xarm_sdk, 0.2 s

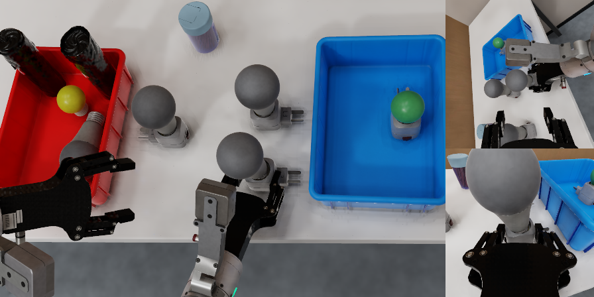R 566 -77 40, 90 -25 -37, -26 -96 1, 44. L 495 50 214, 33 -75 -58, -75 17 -64, 56. Camera 290 -214 870, 35 21 -91, 4 -98 -21
right.set_servo_cartesian([566.0, -76.6, 39.9, 177.7, -68.5, -13.3])
right.set_gripper_position(517)
left.set_servo_cartesian([495.2, 49.9, 214.0, -132.4, -30.5, -131.5])
left.set_gripper_position(661)

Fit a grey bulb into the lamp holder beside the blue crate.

right.set_servo_cartesian([565.1, -76.0, 34.9, 177.6, -68.4, -13.1])
right.set_gripper_position(708)
left.set_servo_cartesian([502.7, 59.2, 209.9, -146.8, -46.6, -115.3])
left.set_gripper_position(656)
